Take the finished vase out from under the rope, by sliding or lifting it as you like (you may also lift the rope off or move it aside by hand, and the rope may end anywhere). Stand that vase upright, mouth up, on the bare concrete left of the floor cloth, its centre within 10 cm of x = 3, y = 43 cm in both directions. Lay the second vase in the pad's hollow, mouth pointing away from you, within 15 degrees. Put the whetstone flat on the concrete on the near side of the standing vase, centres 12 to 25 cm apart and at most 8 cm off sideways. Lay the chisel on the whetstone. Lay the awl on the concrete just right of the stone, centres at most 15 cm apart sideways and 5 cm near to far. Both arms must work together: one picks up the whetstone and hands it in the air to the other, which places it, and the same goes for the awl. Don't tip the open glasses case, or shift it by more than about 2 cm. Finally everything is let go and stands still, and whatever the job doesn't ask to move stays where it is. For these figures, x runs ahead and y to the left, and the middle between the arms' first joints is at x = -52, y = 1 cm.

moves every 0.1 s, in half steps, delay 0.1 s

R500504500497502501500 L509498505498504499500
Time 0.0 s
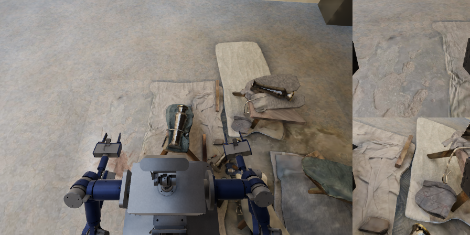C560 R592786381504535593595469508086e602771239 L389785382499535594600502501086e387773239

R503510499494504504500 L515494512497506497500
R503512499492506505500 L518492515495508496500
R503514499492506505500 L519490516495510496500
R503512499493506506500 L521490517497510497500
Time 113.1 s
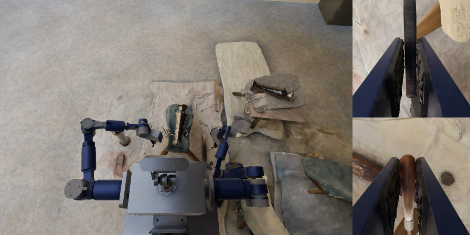C560 R573842381502600500542500409011e557775312 L456805373509600500595492470010e382709358

R495476513503504499490 L478498496500498500491
R496474511 L476498495
R496474511502502501490 L476498495500498500491
R496474511504502500490 L478498496
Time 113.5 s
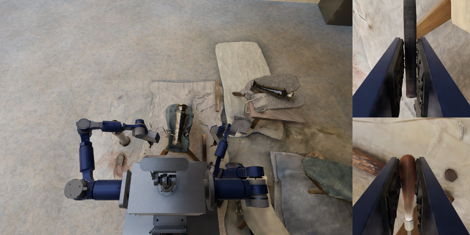C560 R572836384502600502541501409011e556773314 L451805372509600500595491471010e378708357

R498478512 L481498495502498501491
R498478512503504499490 L481500495
R496474511 L478502496500498500491
R496474511 L478504496
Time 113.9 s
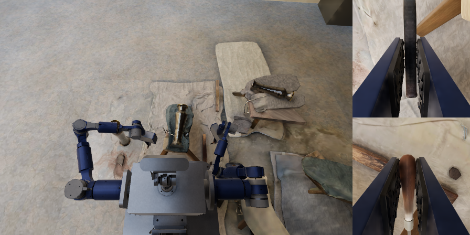C560 R571831386503600504539503408011e555772316 L447804371509600501596492472010e373708356

R496476511503502499490 L480504497499498502491e486494497
R496476511503504499490 L478504496e487492495
R496474511502504501490 L478502496
R497474514503502499490 L478502496500498500491
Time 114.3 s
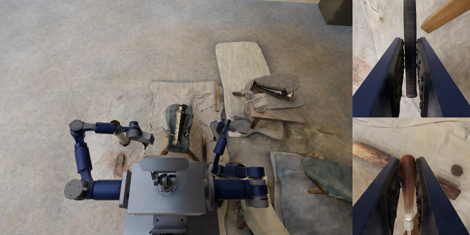C560 R570825388503600505537504407011e554770318 L442805370508600500596493473009e370708355

R498478512503502499490 L482504497
R496476511 L482506497502498501491
R496474511503504499490 L481508495
R495474513 L480510497500498500491
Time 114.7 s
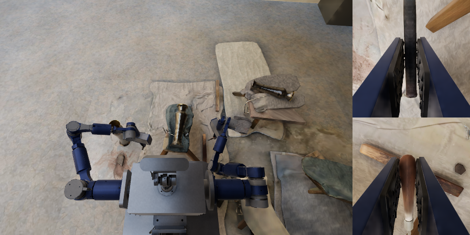C560 R569820391504600507535505406011e553769321 L438806369507600502596493474009e366708353

R496476511503502499490 L480510497
R498476512 L480510497
R496476511502502501490 L480510497499498502491
R496474511504504500490 L480510497
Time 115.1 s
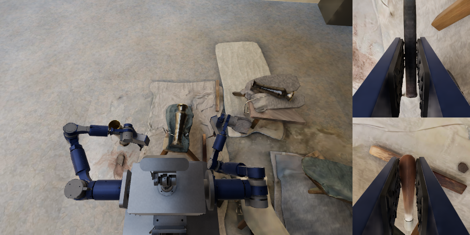C560 R568815393505600509534507406011e552767323 L434809369507600501597493475009e362709351

R496476511 L482508497
R496478511502502501490 L482510497500498500491
R498474512503504499490 L482512497
R496474511 L480512497
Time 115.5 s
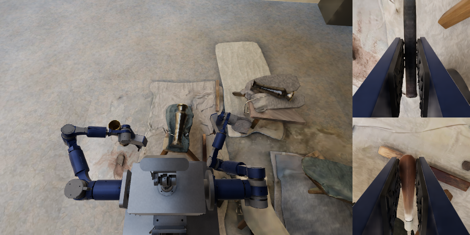C560 R568810396506599511531509405011e551765325 L430811368507600501597494476009e359711349

R495476513503502499490 L480512497500498500491
R495476513 L480512497
R496474511502502501490 L480512497501498503491
R498474512503504499490 L482512497
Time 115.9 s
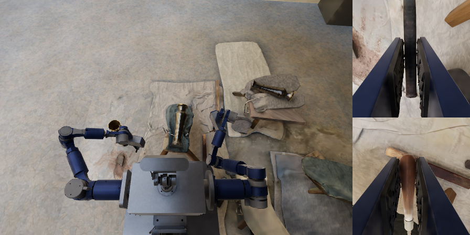C560 R567804398506599512530510405011e550762328 L425813367506600502597494477010e356712347

R498476512 L482510495
R492476510502502501490 L480512497500498500491
R489478511504502501490 L478514496
R489478511504502501490 L478514496
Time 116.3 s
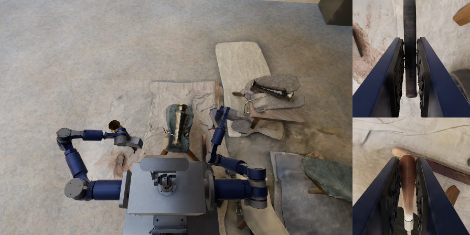C560 R565799401506599514528512405011e549759331 L421816366506600502597495478010e353714345

R489476511502504501490 L478514496500498500491
R489476511 L478514496
R489476511501502503490 L478514496500498500491
R489480511 L480512497
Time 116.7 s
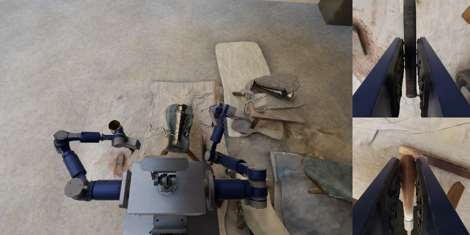C560 R563794403506599515526513404011e548756333 L416819365505600502598495479010e349715343

R486484509501502503490 L478512496499498502491
R480484507503502503490 L478514496e490498492
R478484507502502505490 L477514498500498500491
R478486507500502504490 L475514497
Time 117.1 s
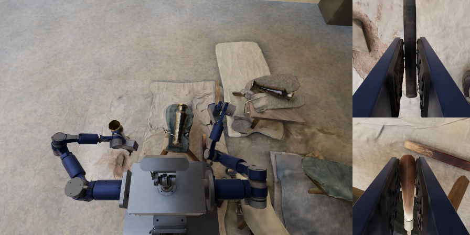C560 R559791405503599517525515404011e546754334 L411822364504600501598496480010e347716340

R478486507500502504490 L476514495502498501491
R478484507500502504490 L476514495
R483488506500502504490 L482512497499498502491
R481490505502502505490 L482512497
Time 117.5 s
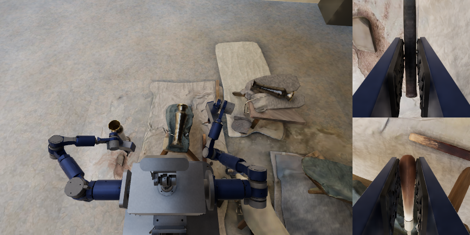C560 R555788406501599517523516404011e544751335 L407825363504600502598497482010e343717337

R476490506502502507490 L478514496
R474490505500502506490 L478514496500498500491
R474490505500502506490 L478514496
R473490504500502506490 L477514498500498500491
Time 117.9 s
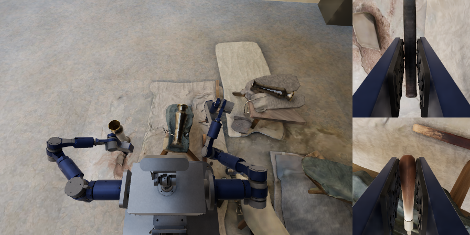C560 R550786407496598517520518404011e542749336 L403828363504600502598497482010e341718334

R473490504500502504490 L475514497
R477492504502500505490 L480512497500498500491
R477492504502500507490 L482514497501496503491
R474490505500502506490 L482518497
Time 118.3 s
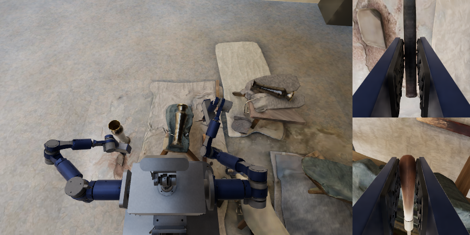C560 R545784408492598518519519404011e540747336 L398831362503600503599497484010e339719332

R474490505500502506490 L482518497
R474490505500502506490 L482518497
R474490505502502505490 L482518497500498500491
R474490505502502505490 L480518497
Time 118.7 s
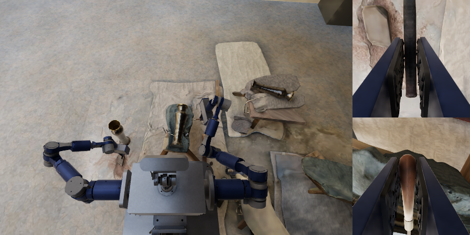C560 R539782409488598519516520403011e538744336 L394835361503600503599498485010e338721330

R477492504500500506490 L484516498
R477492504500500506490 L486518499500498500491
R474490505500502506490 L486520499
R474490507500502506490 L484520498499498502491
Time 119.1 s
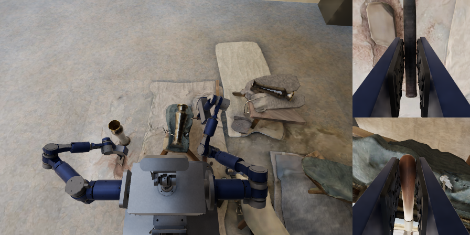C560 R534780410484597519514521403011e536742336 L391839361503600503599498486010e337722328

R474490505502502505490 L483522500
R474490505502502505490 L486522499500498500491
R473490504500502506490 L486522499
R477492504500500506490 L487518499500498500491
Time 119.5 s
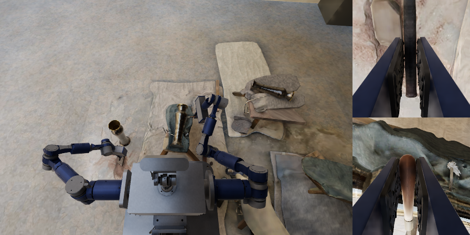C560 R528778411480596520512522403011e534740336 L387843361502600503599498487010e337724327

R477492504500500506490 L487518499
R474492505500502506490 L487522499501498503491
R474490505502502507490 L486524499
R474490505502502507490 L486524499e504502506
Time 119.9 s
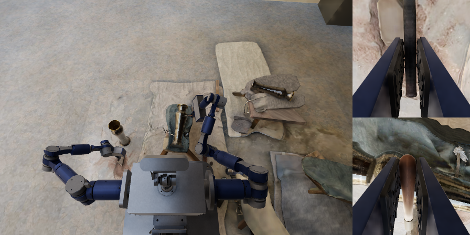C560 R523776412475595520510523403011e533738336 L384848361501600503599500489010e337726327

R474490505 L487524499e504500506
R473490504500500504490 L487522499500498500491
R477490504500502506490 L489518500
R479490505500502506490 L492520499
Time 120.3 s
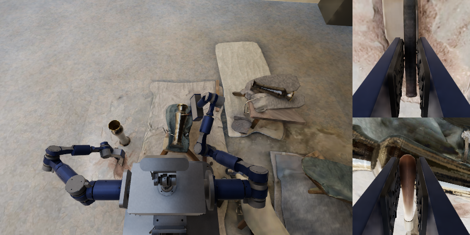C560 R518774413472594521508524403011e531736336 L381853360501600503599500490010e338727327

R474490505502502507490 L492524499
R473490504502502507490 L492526499500498500491
R474490505500500506490 L494524500
R474490505500500506490 L494524500
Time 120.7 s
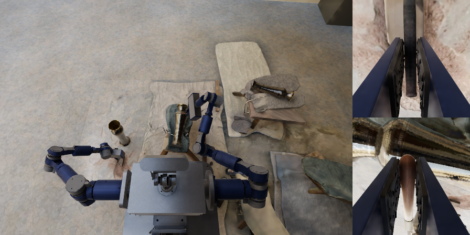C560 R512772414467592522506525403011e530734336 L380858361501600503600499491010e339729328

R475490503500502504490 L494524500
R477492504500502504490 L494522498
R479492505500502504490 L496520499
R481494504500502504490 L498518499
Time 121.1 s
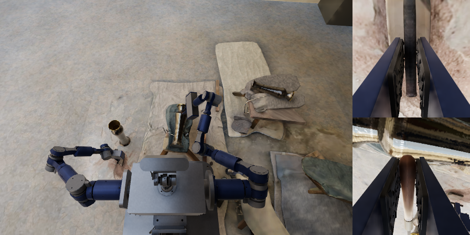C560 R507770415464591522504525403011e528733336 L378862361501600503600500491010e340731328

R484494502 L500516500499498502491
R486494503500500504490 L500516500
R486494503 L500514500
R489496502501500503490 L499512497
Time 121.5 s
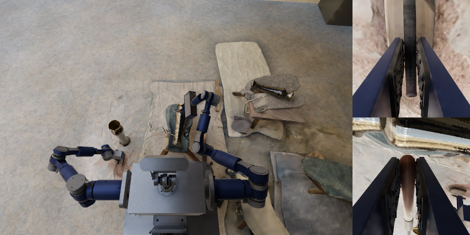C560 R504769416462590523503526403011e528731335 L378866361500600503600500492010e342733329

R489496500 L499510497
R491496501499502502490 L500510500
R490496503 L500510500
R491498501501500503490 L500508500
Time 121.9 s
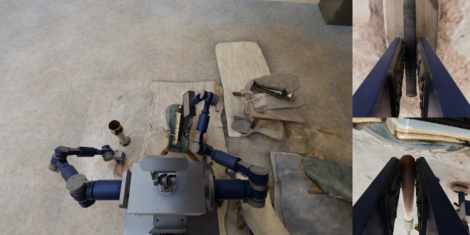C560 R502768416461589523502526403011e527731335 L378868361500600503600500492010e343735329

R494498500 L500506500
R495496502 L500508500
R493498502499500502490 L500508500
R493498502 L500508500
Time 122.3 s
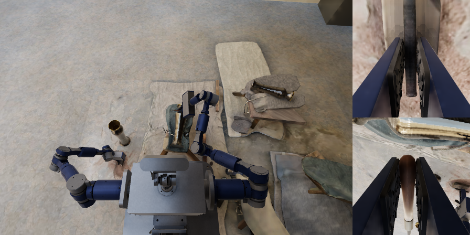C560 R501768416460588523501526404011e527730335 L378870361500600503600500492010e344735330

R493496502499502502490 L500508500
R493496502 L501508498
R493498502501500503490 L501508498
R493498502 L500508500
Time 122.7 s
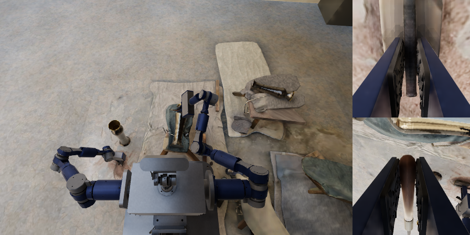C560 R499767417458588524500526404011e526730335 L378871361500600503600500492010e344736330

L500506500
L500504500
hold
hold
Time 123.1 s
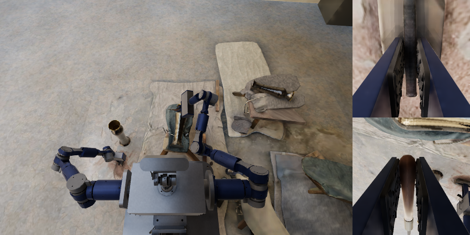C560 R499766417458588524500527404011e526730335 L378872361500600503600500492010e345737330

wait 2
L500500500500500500514
L500500500500500500513
L500500500500500500505
hold
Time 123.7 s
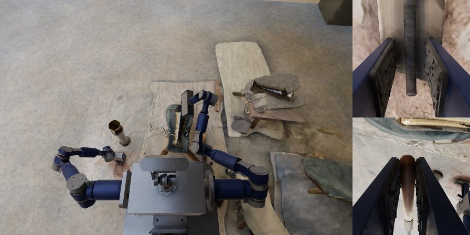C560 R499766417458588524500527404011e526730335 L378872361500600503600500492022e345737330

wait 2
L500488500
L500476500
L503454503502502501500
L509436505503504499500
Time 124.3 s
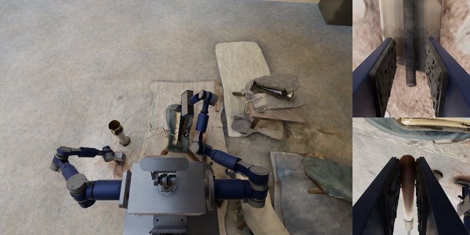C560 R499766417458588524500527404011e526730335 L378867359499600502600501491022e342734329

L522418509505508498517
L530408512508510501517
L542406514511512500505
L550408515513516499500
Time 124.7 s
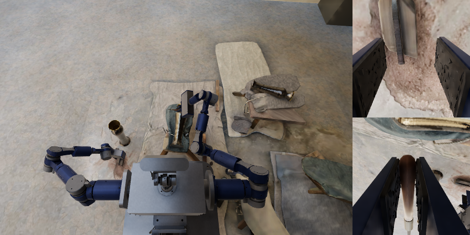C560 R499766417458588524500527404011e526730335 L385849361500600508599501483039e337727327

L549408517513516499500
L552410516513516499500
L551410518513518501500e501462515
L552408516513518501500e505458521
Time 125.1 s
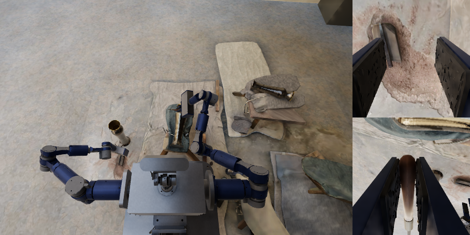C560 R499766417458588524500527404011e526730335 L396829365503598517596502471039e335720327

L550408520513516499500
L553408518513516499500
L552410516513516501500
L553410514513518501500
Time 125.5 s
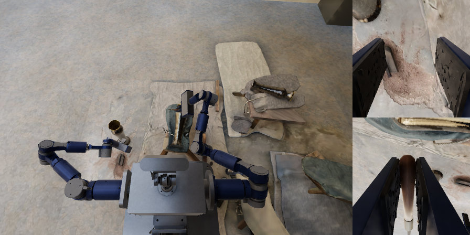C560 R499766417458588524500527404011e526730335 L407809368506596526591505460039e337711331

L554410521513520499500
L555412524514520497500
L560418528514522497500
L564422533514526497500
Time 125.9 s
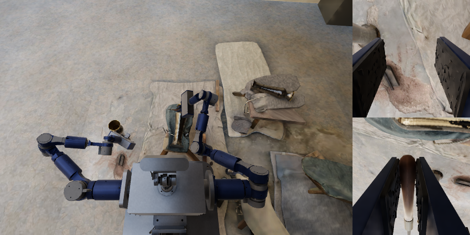C560 R499766417458588524500527404011e526730335 L419791373512593534584509447039e341702336

L567426537515528495500
L568428541516530493500
L568428541516530493500
L568430539515530495500
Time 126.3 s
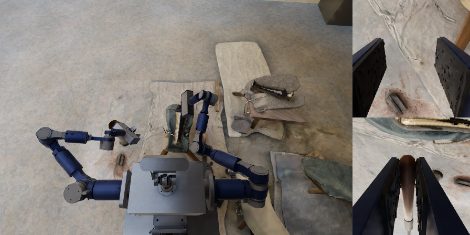C560 R499766417458588524500527404011e526730335 L434775382524588540571512430039e346693339

L568430539513530494500
L568428541514528492500
L570434542512528496500
L570440540511530498500e544450515
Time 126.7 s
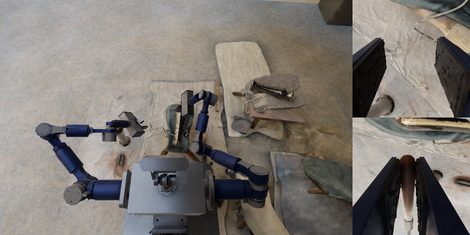C560 R499766417458588524500527404011e526730335 L449761391537583542554518417039e352685342

L566458534507526503500
L560468534505522508500
L548480525502518507500
L550488521500518511500
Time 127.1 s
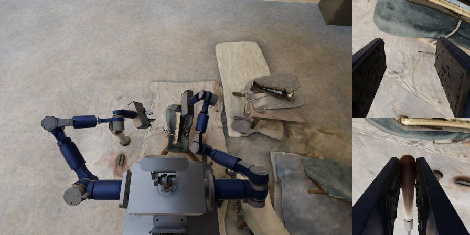C560 R499766417458588524500527404011e526730335 L461753398541583538537523410039e364676346

L558492527498520516500
L550494526499518514500
L549496523499518514500
L553498523499518514500
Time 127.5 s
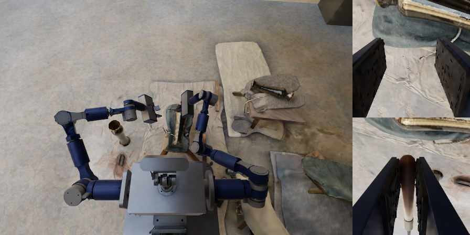C560 R499766417458588524500527404011e526730335 L472751405536588532521526406039e379674351

L547496523498514512500
L526500510497508507500
L521500508500508506500
L524498511499510508500
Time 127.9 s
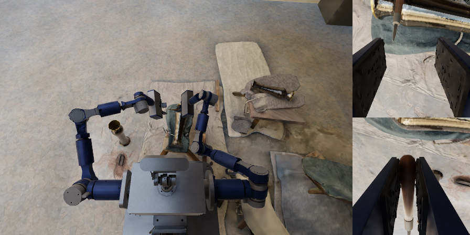C560 R499766417458588524500527404011e526730335 L479751409532590528511527404039e391675354

L524498511500508506500
L519500507500506504500
L515500506499504504500
L511498504499504504500
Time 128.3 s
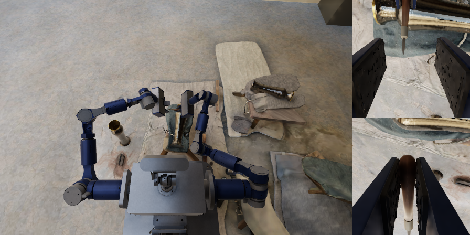C560 R499766417458588524500527404011e526730335 L483750411530592526505526404039e398676355

L510500502
L509500504499502502500
L509500504499504504500
L507500503
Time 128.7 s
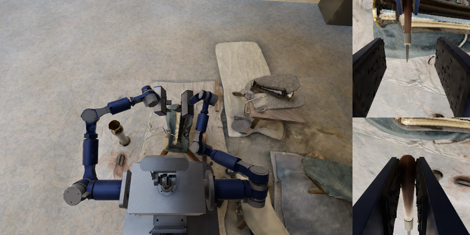C560 R499766417458588524500527404011e526730335 L485750412529592525502526403039e402677355

L507500503501504503500
L506500502
hold
hold
